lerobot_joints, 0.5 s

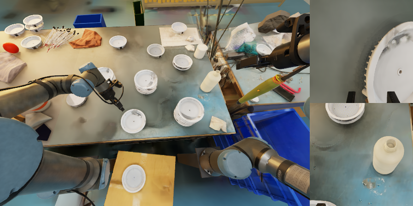R joints -72 -53 -112 -77 84 15, 372 -436 426, 48 3 -87, 3 -100 -2, 87. L joints -88 -100 -121 -75 70 52, 358 167 75, -38 -38 -84, -60 -59 54, 35. Camera 67 -12 766, 42 -7 -91, -7 -100 4
{"right_j1.pos": -71.9, "right_j2.pos": -53.2, "right_j3.pos": -112.2, "right_j4.pos": -77.3, "right_j5.pos": 84.2, "right_j6.pos": 14.9, "right_grip.pos": 99, "left_j1.pos": -88.3, "left_j2.pos": -99.6, "left_j3.pos": -121.1, "left_j4.pos": -74.8, "left_j5.pos": 69.8, "left_j6.pos": 51.7, "left_grip.pos": 40}

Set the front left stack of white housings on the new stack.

{"right_j1.pos": -71.9, "right_j2.pos": -53.2, "right_j3.pos": -112.2, "right_j4.pos": -77.3, "right_j5.pos": 84.2, "right_j6.pos": 14.9, "right_grip.pos": 99, "left_j1.pos": -91.1, "left_j2.pos": -103.0, "left_j3.pos": -126.3, "left_j4.pos": -65.2, "left_j5.pos": 68.7, "left_j6.pos": 49.1, "left_grip.pos": 40}
